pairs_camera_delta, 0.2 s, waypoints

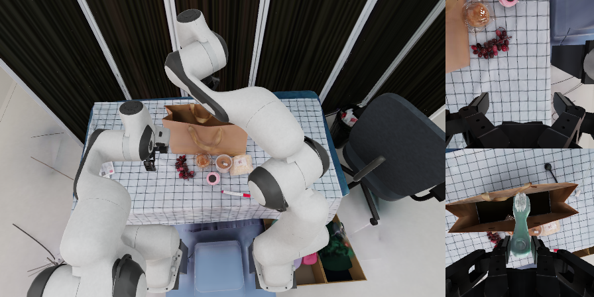R -71 -219 975, 6 43 90, 98 14 -14, 28. L -276 44 1022, -2 51 86, -1 86 -51, 85. Camera 1227, 0 -48 -88

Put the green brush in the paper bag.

R: position x=-48 y=-6 z=-14 rotation rx=-4.6 ry=-5.9 rz=-3.1 grip=-28
